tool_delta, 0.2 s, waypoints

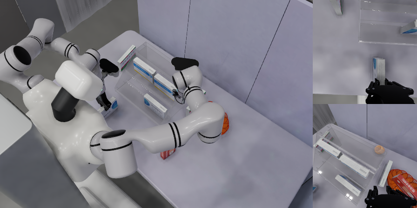R 110 1127 736, 6 92 39, 99 0 -17, 29. L -240 1244 757, 3 100 -2, 76 -4 -65, 19. Camera 1315, 0 85 53, 100 1 0

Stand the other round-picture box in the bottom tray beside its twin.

R485512515495499518499 L500500496500500501494
